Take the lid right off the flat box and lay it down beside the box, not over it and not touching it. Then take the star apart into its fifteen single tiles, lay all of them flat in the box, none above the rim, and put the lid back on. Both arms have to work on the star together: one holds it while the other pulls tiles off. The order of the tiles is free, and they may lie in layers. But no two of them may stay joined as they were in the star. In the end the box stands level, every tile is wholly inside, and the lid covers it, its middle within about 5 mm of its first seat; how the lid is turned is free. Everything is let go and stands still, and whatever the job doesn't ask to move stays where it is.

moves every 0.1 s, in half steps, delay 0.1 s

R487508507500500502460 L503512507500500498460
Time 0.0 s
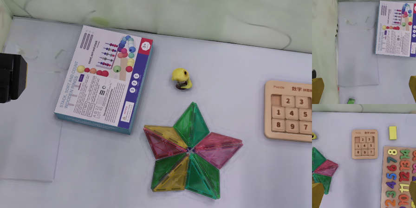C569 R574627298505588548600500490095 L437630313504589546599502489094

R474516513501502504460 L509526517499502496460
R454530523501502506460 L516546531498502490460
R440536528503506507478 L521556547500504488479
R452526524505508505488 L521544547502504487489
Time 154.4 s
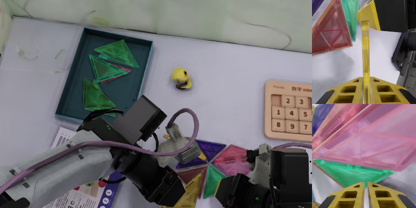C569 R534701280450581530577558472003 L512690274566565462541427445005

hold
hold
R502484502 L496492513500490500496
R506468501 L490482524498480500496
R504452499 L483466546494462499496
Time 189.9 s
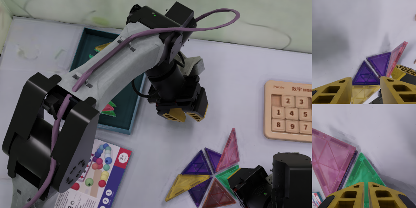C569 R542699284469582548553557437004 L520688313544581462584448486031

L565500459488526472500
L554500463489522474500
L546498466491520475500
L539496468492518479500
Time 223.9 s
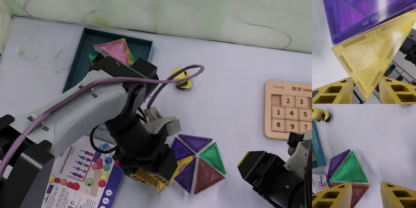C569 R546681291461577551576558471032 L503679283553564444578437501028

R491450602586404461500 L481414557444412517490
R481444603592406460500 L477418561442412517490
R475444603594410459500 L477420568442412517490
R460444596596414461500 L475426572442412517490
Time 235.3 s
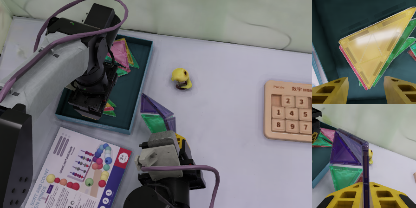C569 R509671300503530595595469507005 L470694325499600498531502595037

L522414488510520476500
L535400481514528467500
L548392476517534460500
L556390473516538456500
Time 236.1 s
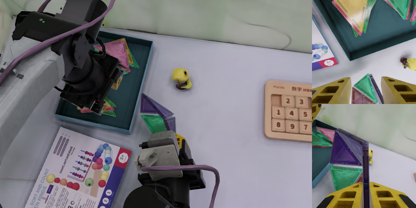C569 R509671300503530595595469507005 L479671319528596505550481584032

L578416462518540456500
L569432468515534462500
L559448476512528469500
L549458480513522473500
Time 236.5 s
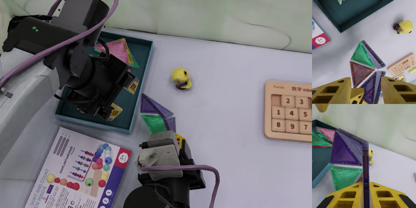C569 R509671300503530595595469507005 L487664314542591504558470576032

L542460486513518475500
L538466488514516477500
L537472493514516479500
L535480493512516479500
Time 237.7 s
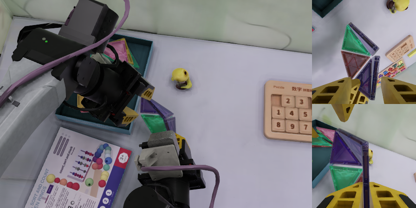C569 R509671300503530595595469507005 L494664312552585502561461569032

L516474497510508490500
L510482500507506493500
L506490501503504495500
hold
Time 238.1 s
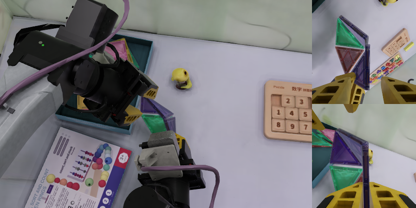C569 R509671300503530595595469507005 L496661311556583504561456566032

hold
hold
hold
hold
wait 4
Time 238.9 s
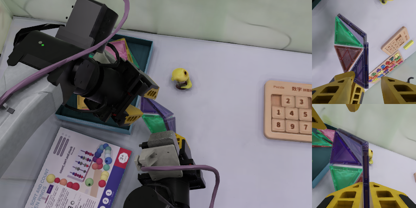C569 R509671300503530595595469507005 L496660311557582503561455565032

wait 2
L498504500
L504514499
L510522498500500498500
L514532497
L517540495
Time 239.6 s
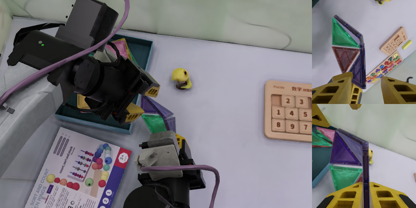C569 R509671300503530595595469507005 L497661312558582505561453564032

L515534493
L514528497
L512528500
L512530498
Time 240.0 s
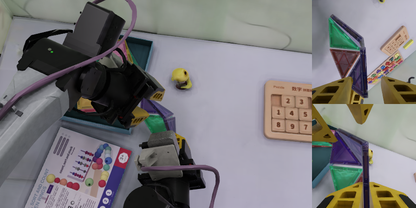C569 R509671300503530595595469507005 L499664312559581505561452563032

L512532498
L509530496
L508524498
L506520499
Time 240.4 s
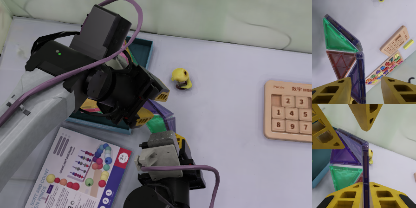C569 R509671300503530595595469507005 L501665312559581505561452563032

L502518500
L500518498
L500516498
L500514498
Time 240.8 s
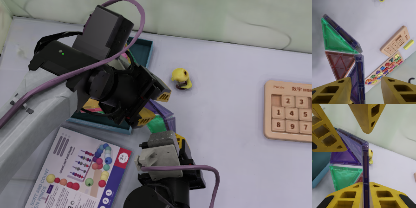C569 R509671300503530595595469507005 L502666312559581504561452563032

L500514498
L497514496
L497514496
L497510496
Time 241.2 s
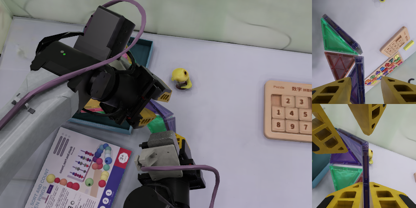C569 R509671300503530595595469507005 L502667312558581504561453564032

L498504498
hold
hold
hold
L500500500500500498468
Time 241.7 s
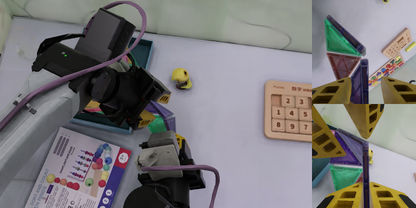C569 R509671300503530595595469507005 L502668312558582504561454565032

L500500500500500498468
L500500500500500498488
hold
hold
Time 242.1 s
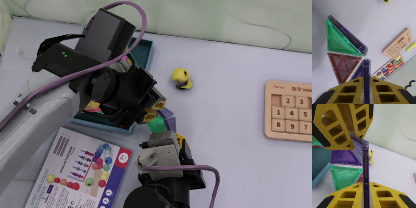C569 R509671300503530595595469507005 L502668311558581503561454565005

hold
L507496505
L512494510
L517488515
L522484520
L522474530
R496498501 L520468541506500497497
R494498499 L512458553507498497497
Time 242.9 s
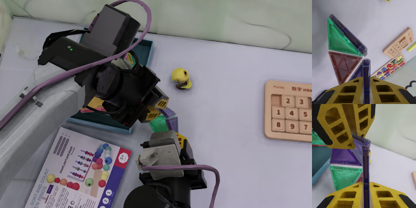C569 R510671300505530595594467506005 L503668312557582500562457566005

R492498500 L508448562511498494497
R491500498 L500442563517502493497
L487448547513508493497
R508502500 L466458537511518496497
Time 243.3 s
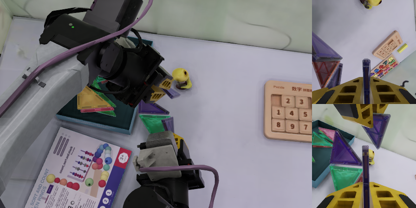C569 R508671300501530595595469509005 L504662320558581505560453565004

R508502500 L450458536511524496497
R508496500491514516495 L426468547517532495497
R509490502481526536495 L410476550521538492497
R507490507472534552495 L404506549525546491497
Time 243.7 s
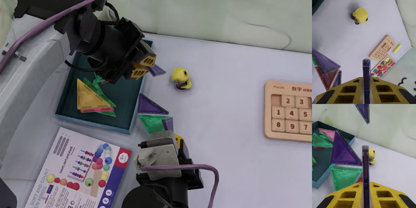C569 R507670300502532595596474507005 L495657330560580507564447556004

R509500504464538558495 L405530545526550489497
R519526502460540557495 L414556539528554488497
R520542498456540555495 L424566537530554488497
R518554497454538556495 L439570534532552486497
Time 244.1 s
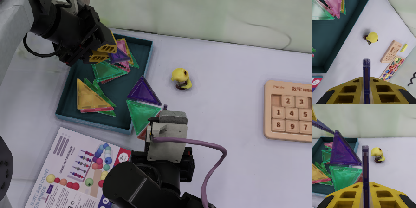C569 R505665303504544590599509491005 L478665340563577503570441539004

R513556495452538558495 L449568532534550485497
R509550494455538560495 L464558525532544486497
R505546495455538560495 L472550524530540486497
R503542495455538562495 L483536520528532486497
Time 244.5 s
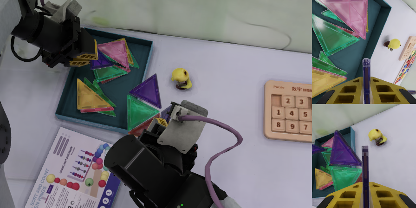C569 R506670305501563577585540466005 L468681344567574497574434515005

R501542496455538562495 L491526518524526487497
R499538494455536562495 L498518513518516490497
R495538495457534561495 L503516507511510492497
R496530491467524541495 L507520505507506493497
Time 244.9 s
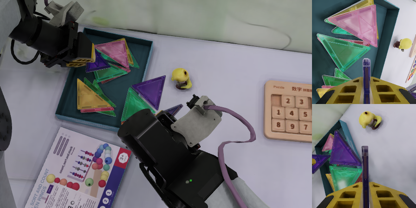C569 R506673307493574567563555445005 L467686346568573498573432502005

R496524489476512523495 L509526502501504494497
R497518486485504509495 L510524498498504492497
R502516489488500500495 L510516498498502492497
R504514491491500498495 L510506498499502494497
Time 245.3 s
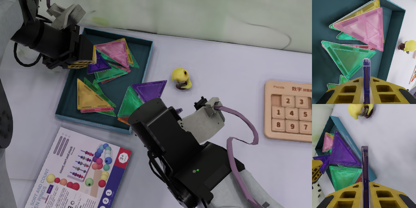C569 R505675307485578560549559435005 L467691347568573498573432501005

R507514493493500495495 L509500496499502494497
R507512495495500495495 L507496497499502494497
R507508497497500494495 L507496495497502493497
R504504499 L507496495497502493497
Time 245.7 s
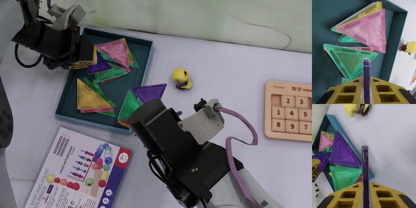C569 R505676306486580558550556434005 L467691347568573499573432500005

R502502500 L507496495497502493497
R502500502 L505496495497502494497
L504496497
L502496498
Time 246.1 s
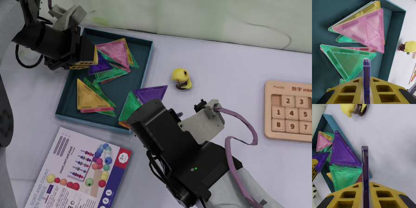C569 R505677305487581558550556433005 L467691347570571498571430500005

L500496500
L500496502
L501496504
hold
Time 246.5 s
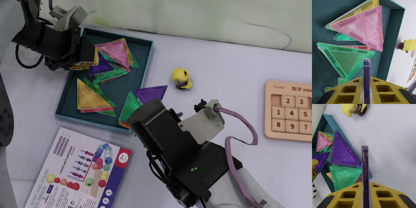C569 R505677305487581558550556434005 L468691347571571497571429500005

hold
hold
hold
hold
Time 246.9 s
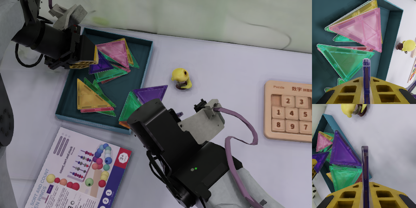C569 R505677305487581558550555434005 L468690347571571498571429500005

L500502500500500500514
L500502498500500500513
L500502498500500500510
L500500498
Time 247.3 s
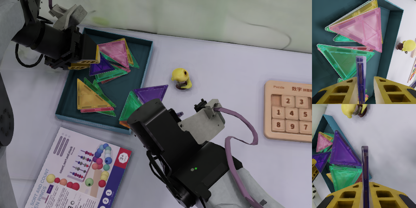C569 R505677306487581558550555434005 L468690347571571497571429500016

L500502500
L500502498
L494496499
L487492498
L480484500
L472476501
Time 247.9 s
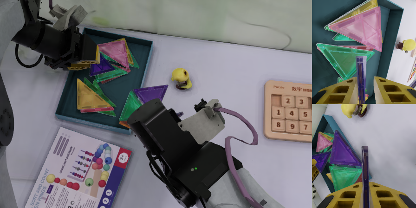C569 R505677306487581558550555434005 L468690347571571497571429500016

L464462503
L464454501
L475456485496492499516
L488458472491486498516
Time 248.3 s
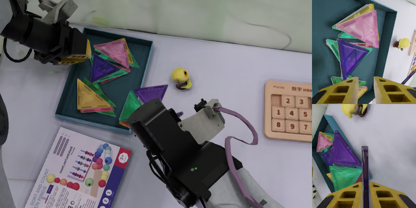C569 R505677306487580558550556434005 L463685348571570498570429500020

L508460446485474495508
L522446433484462493500
L518444456493468493500
L524446465497464493500
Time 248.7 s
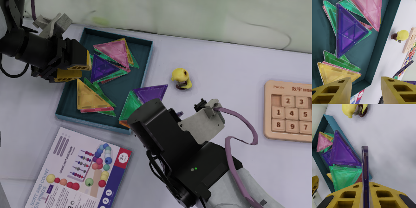C569 R505677306487580558550556434005 L464683337573569498568429516032

L527456462494460491500
L525470461491466494500
L531462459491462494500
L534460463492458491500
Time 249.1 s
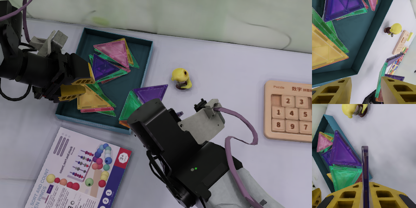C569 R505677306487580558550556434005 L467679328574567505562429532032

L528470464493464493500
L529466462492462491500
L532466463492458491500
L526474464492464491500
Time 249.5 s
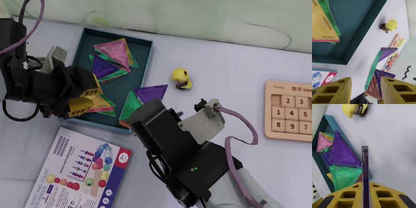C569 R505677306487580558550556434005 L472676319574565513553430547032

L529470462490462492500
L527472470491458494500
L524480469491462496500
L520480476491464498500
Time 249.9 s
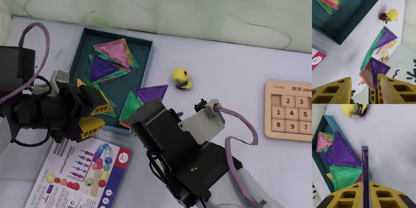C569 R505677306487580558550556434005 L478674309575563520542432560032

L514486489493464497500
L514492489494468499500
L511492492496470499500
L508490500500472500500
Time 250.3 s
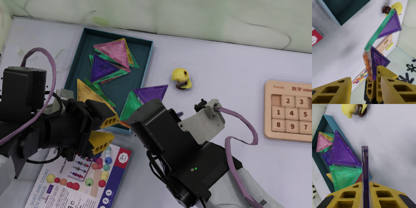C569 R505677306487580558550556434005 L482672303574563524533435569032

L502490508502478502500
L502494512504480501500
L503498516504480501500
L509500513504482501500
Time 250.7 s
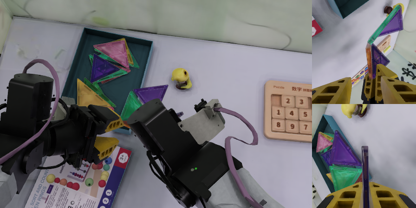C569 R505677306487580558550556434005 L483672302572564527528437573032

L509498513504482499500
L507494515506482499500
L501492516508484500500
L497488517510486500500
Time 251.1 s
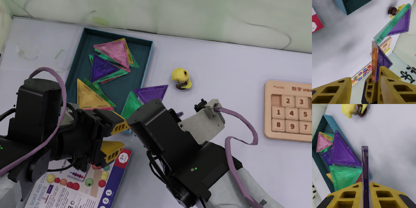C569 R505677306487580558550556434005 L486674301571564528524440577032

L496488519513488502500
L495488517511490502500
L497490515511492502500
L497488515511492502500
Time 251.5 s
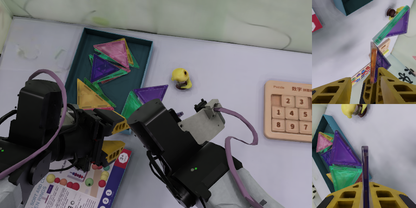C569 R505677306487580558550556434005 L485674301570564530522440577032

L496490513510494500500
L498494509506496501500
L499498504
hold
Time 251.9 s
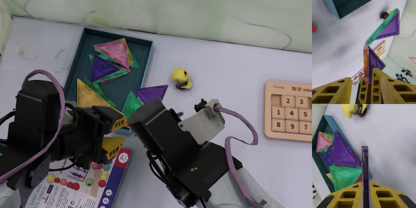C569 R505677306487580558550556434005 L485673303569563535520437575032

hold
hold
hold
L508508500502502498500
L515518503
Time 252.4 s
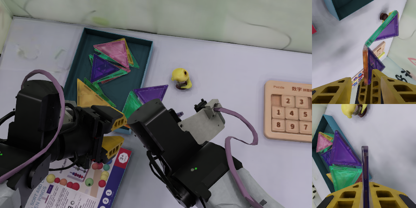C569 R505677306487580558550556434005 L485673303569563535520437575032

L519526504503502495500
L520530508501500494500
L512520512
L515512515
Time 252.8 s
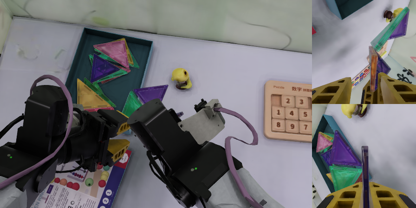C569 R505677306487580558550556434005 L488677302571562534520436575032

L516506517
L517510515
L515512513
L512514512
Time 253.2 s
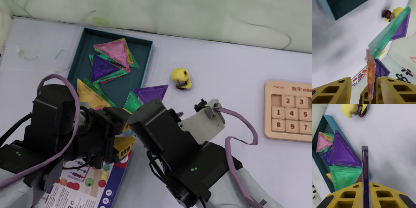C569 R505677306487580558550556434005 L490678304572561535519435573032

L511510514
L511506514
L507504513
L506500509
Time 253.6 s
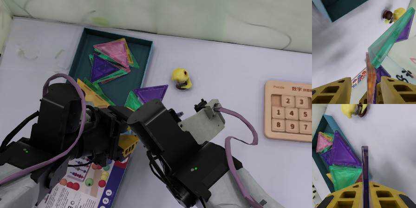C569 R505677306487580558550556434005 L492679305571561535519435574032

L504496509
L504496509
L502496508
L502496508
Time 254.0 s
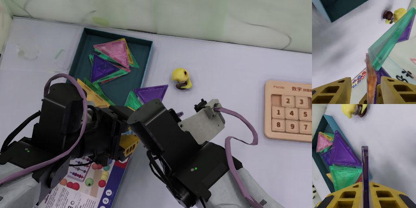C569 R505677306487580558550556434005 L492680306571561535519436574032

L502496508
L502494508
L501494506
L501496504
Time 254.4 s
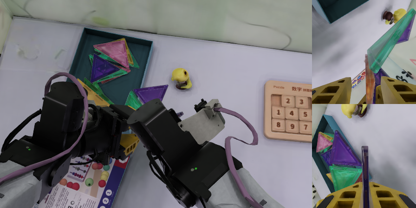C569 R505677306487580558550556434005 L492679306571561535519435574032

hold
hold
hold
L500500500500500500468
L500500500500500500468
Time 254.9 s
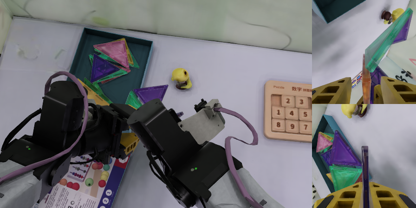C569 R505677306487580558550556434005 L493679306571561535519435574012

L500500500500500500489
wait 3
L495494507
L492490514
L489486516
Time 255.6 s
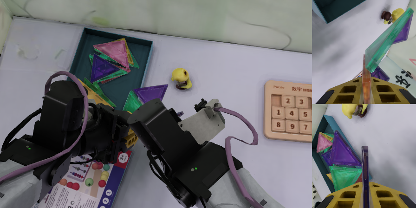C569 R505676306487580558550556434005 L493679307571561535519435574005

L483484520
R501504496 L476482521
R505508493495500497495 L468482523
R508510490493500495495 L457482519
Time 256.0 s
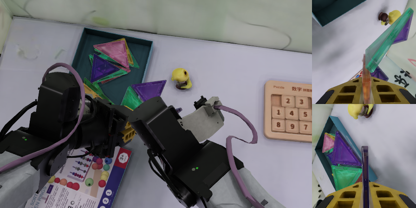C569 R504675307485578561548559436005 L491677309572561533519437575005

R510512488493500493495 L448482516507500503496
R503504495 L451488501510502508496
R496498503 L459492488511506514496
R488484512502482487495 L448490482519506523496
